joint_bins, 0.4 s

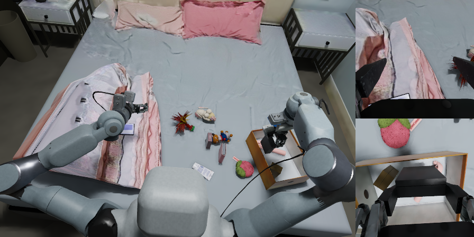R joints -85 -58 24 85 54 21 -66, 452 -440 177, 2 0 -100, 97 24 2, 70. L joints 112 21 -100 -123 -139 30 -56, 551 226 286, 82 -8 -57, -11 -99 -1, 101. Camera -95 -9 1115, 56 3 -83, 8 -100 2

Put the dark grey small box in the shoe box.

112 131 126 137 114 126 156 72 128 128 128 128 128 128 128 255
